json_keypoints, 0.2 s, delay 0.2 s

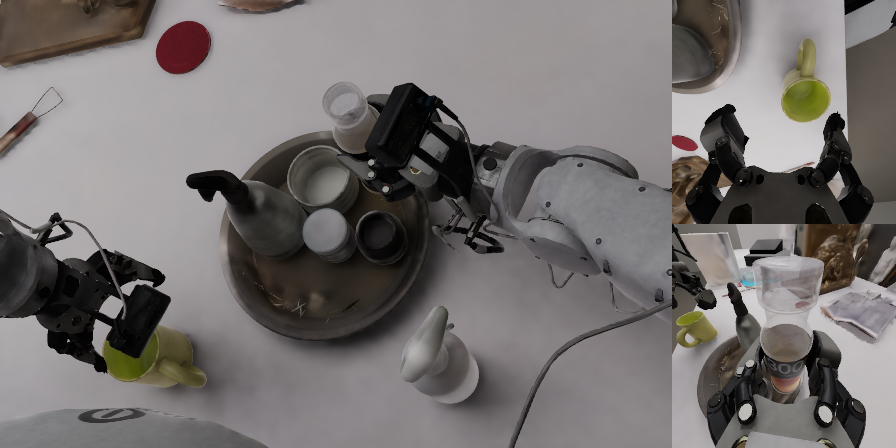R 438 -41 187, 39 92 -10, 92 -39 -1, 57. L 242 235 129, -6 -17 -98, -93 37 -1, 108. Camera 130 -225 859, 29 27 -92, 8 -96 -26
{"right": {"points": [391.4, -150.7, 199.3, 402.4, -25.6, 187.9, 473.7, -56.0, 187.0]}, "left": {"points": [249.5, 254.9, 246.9, 182.8, 258.8, 128.5, 301.5, 211.1, 129.1]}}

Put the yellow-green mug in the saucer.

{"right": {"points": [397.1, -146.3, 197.1, 418.8, -25.8, 188.5, 466.8, -45.6, 188.7]}, "left": {"points": [234.0, 262.1, 241.8, 166.4, 266.2, 123.6, 285.7, 218.0, 123.8]}}
